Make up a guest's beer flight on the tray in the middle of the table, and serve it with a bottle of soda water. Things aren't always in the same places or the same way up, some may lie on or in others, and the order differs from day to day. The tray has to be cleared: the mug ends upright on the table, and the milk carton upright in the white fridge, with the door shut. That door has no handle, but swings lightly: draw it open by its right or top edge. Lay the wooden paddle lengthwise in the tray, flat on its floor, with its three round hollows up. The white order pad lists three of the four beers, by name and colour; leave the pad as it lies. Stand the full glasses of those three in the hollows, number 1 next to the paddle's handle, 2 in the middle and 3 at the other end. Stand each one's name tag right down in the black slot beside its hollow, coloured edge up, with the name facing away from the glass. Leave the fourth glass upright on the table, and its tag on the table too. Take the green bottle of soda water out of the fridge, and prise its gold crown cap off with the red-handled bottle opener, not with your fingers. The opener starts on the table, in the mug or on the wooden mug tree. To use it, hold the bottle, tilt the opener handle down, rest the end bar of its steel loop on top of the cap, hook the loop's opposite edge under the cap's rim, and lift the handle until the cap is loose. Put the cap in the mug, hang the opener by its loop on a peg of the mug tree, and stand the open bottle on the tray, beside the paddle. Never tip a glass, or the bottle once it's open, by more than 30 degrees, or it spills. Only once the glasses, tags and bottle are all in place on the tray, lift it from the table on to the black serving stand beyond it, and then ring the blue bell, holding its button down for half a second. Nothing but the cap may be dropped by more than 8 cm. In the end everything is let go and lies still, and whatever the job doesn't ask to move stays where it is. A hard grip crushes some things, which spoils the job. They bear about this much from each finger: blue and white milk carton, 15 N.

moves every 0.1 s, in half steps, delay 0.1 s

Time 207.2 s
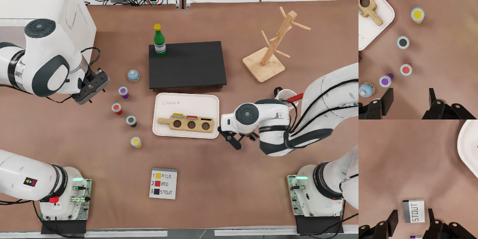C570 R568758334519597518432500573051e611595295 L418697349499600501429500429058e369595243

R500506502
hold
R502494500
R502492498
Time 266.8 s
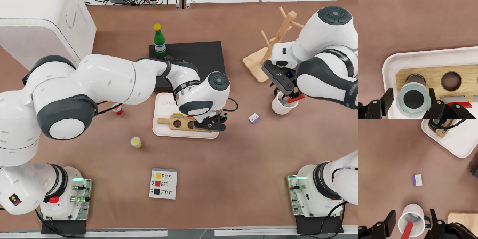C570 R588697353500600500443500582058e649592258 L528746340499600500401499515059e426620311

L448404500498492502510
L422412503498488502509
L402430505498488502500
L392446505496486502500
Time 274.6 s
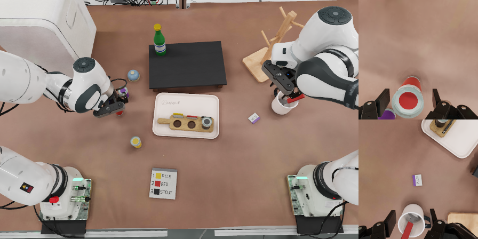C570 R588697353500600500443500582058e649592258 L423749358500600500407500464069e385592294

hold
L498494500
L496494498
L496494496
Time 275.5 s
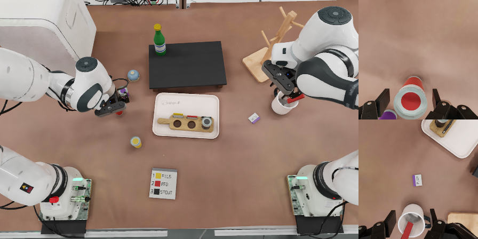C570 R588697353500600500443500582058e649592258 L423750358500600499406499465069e386593296

L498494496
L496494496
L496496494
L496498496
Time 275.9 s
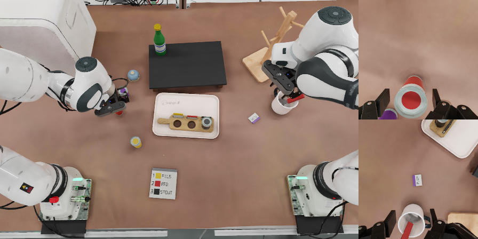C570 R588697353500600500443500582058e649592258 L423749358500600500407500464069e386592295

L498498496
hold
L500500500500498500460
L500502500500498500460
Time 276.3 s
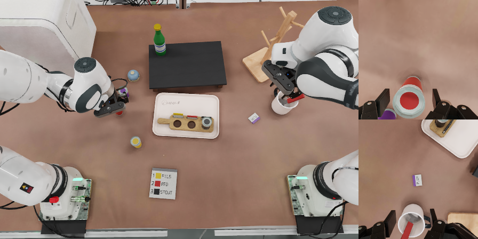C570 R588697353500600500443500582058e649592258 L423749358500600500407500464068e385592294

L500502500500500500460
L500502500500500500460
L502502500500500500460
L502502500500500500460
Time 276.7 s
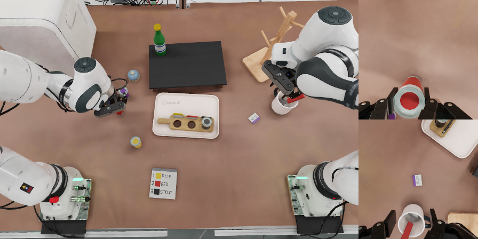C570 R588697353500600500443500582058e649592258 L423749358500600500407500464044e385592294

L502502500500500500460
L502502502
L502502500
L502502502
L502502502
L502502500
L502502502
L502502502
L500502502
L502476500
L502452500
L520430496
L540410492
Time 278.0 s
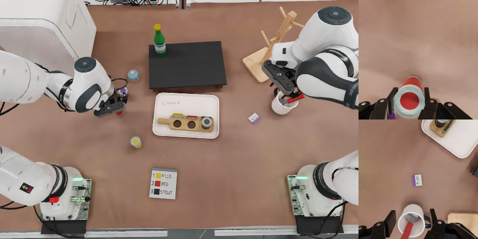C570 R588697353500600500443500582058e649592258 L423746357499600500407499464044e384591292

L566420485
L584438479
L592460475
L596474475
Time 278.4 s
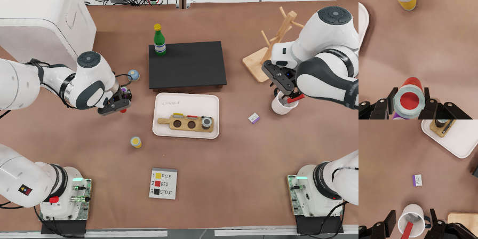C570 R588697353500600500443500582058e649592258 L432738355500600501407500464044e382590285

L596480477
L596482481
L598486483
L602490485
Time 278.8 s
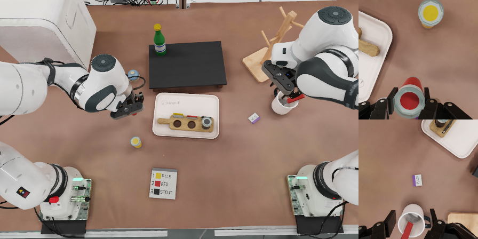C570 R588697353500600500443500582058e649592258 L447733350501600502407501464044e385590284

L602494485
L604496485
L604496485
L604496485
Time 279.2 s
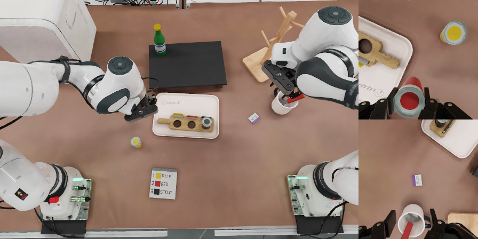C570 R588697353500600500443500582058e649592258 L461731347501600502407501464044e388591285

L604496485
L606494485
L606494485
L606494485
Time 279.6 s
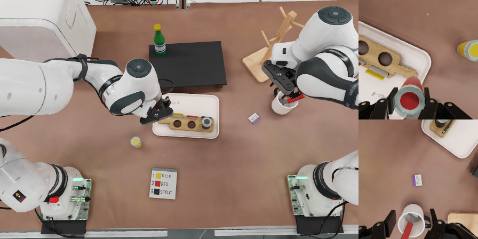C570 R588697353500600500443500582058e649592258 L473730344501600502407501464044e393592288

L608494483
L606496483
L608496483
L608496483
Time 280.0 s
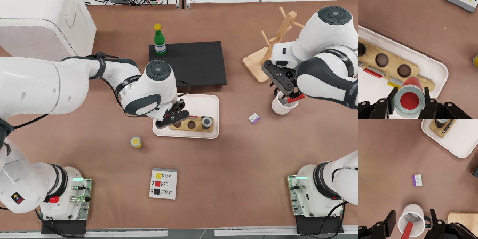C570 R588697353500600500443500582058e649592258 L487728340501600502407501464044e398594291

L604496485
L600512489
L592526491
L568530497
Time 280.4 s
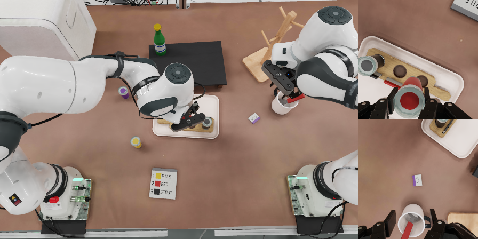C570 R588697353500600500443500582058e649592258 L502727337501600502407502464044e406598294

L546544504
L528550510
L518550514
L516538514
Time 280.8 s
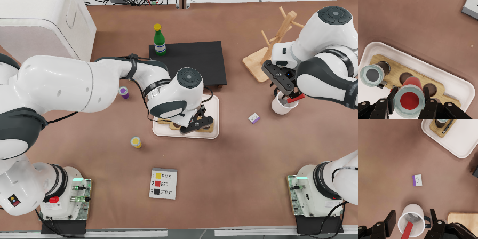C570 R588697353500600500443500582058e649592258 L505732336500600501407500464044e410601297

L516534514
L516528514
L518524514
L518524514
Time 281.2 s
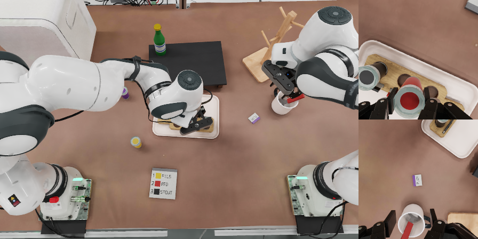C570 R588697353500600500443500582058e649592258 L505737337499600500407499464044e413603300

L518522514
L518524514
L516524514
L516520512
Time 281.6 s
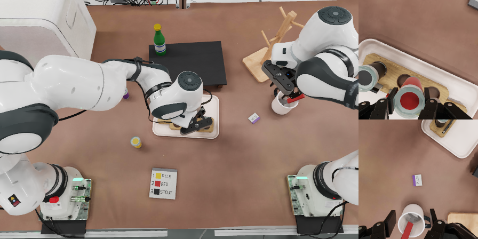C570 R588697353500600500443500582058e649592258 L505740337499600500407499464044e414604301

L516516510
L516510510
L516506510
L516506510
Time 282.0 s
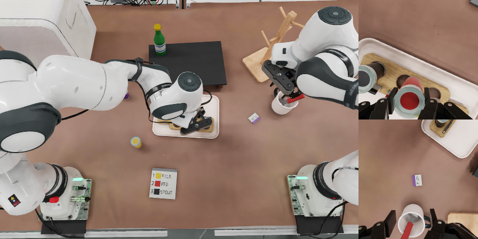C570 R588697353500600500443500582058e649592258 L505741338499600500407499464044e415605301

L516506508
L514506508
L510506504
L504504502
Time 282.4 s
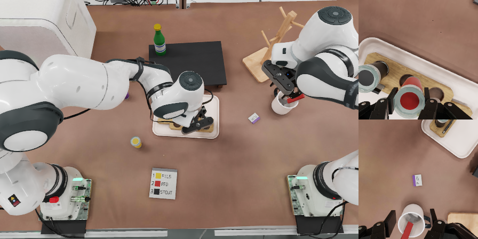C570 R588697353500600500443500582058e649592258 L507741339500600500407500464044e415606302

hold
hold
L496496500
L496496500
